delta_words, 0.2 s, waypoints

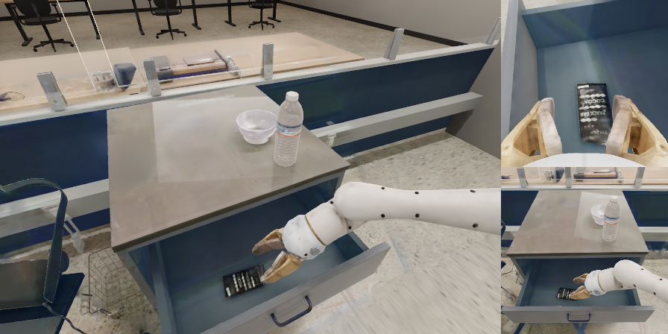R 28 557 296, -77 61 -19, -22 4 98, 62. Camera 432, 0 65 76, 100 0 0

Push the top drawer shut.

R right 52 up 36 near 11 tipaway 2 cw 8 tipright 3 close 21
